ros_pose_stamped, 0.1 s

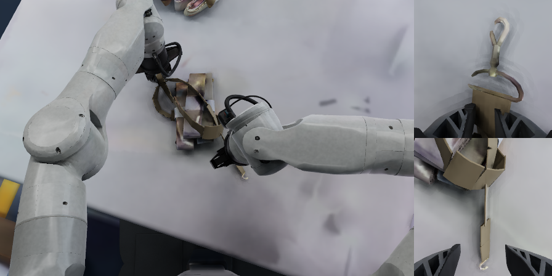R 303 -69 119, 13 9 -99, 53 -85 0, 39. L 532 130 18, -9 -4 -100, 43 -90 0, 13. Camera 149 3 869, 24 -1 -97, 0 -100 0
right_pose: {position: {x: 0.3029, y: -0.0687, z: 0.1188}, orientation: {x: -0.959, y: -0.274, z: -0.076, w: 0.024}}
right_gripper: {position: 0.0393}
left_pose: {position: {x: 0.5316, y: 0.1295, z: 0.0177}, orientation: {x: 0.974, y: 0.219, z: -0.048, w: 0.012}}
left_gripper: {position: 0.0126}

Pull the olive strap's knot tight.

right_pose: {position: {x: 0.2992, y: -0.0740, z: 0.1179}, orientation: {x: -0.958, y: -0.277, z: -0.069, w: 0.017}}
right_gripper: {position: 0.0399}
left_pose: {position: {x: 0.5315, y: 0.1294, z: 0.0177}, orientation: {x: 0.974, y: 0.219, z: -0.048, w: 0.012}}
left_gripper: {position: 0.0000}
